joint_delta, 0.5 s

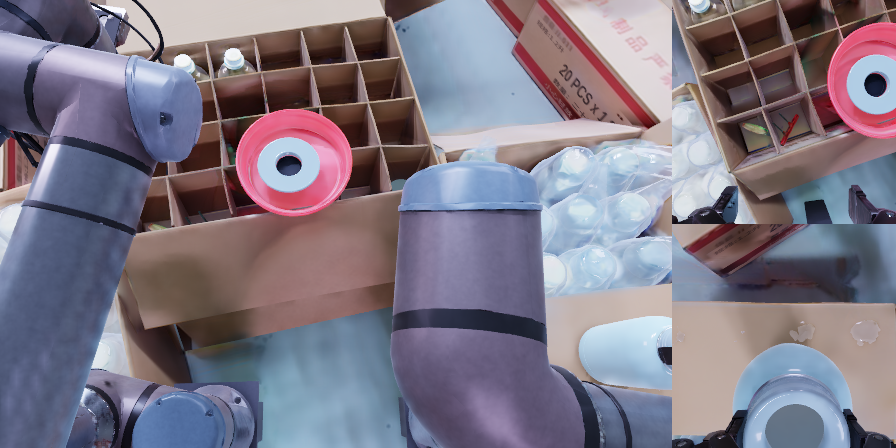R joints -9 -107 127 -109 -87 -103, 99 -579 524, 7 0 -100, -9 100 0, 75. L joints 76 -106 98 -81 -88 -184, 390 270 717, 0 4 -100, -16 -99 -4, 88. Camera 36 -1 1291, 36 -2 -93, -3 -100 1

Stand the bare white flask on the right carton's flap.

R500504508488500500490
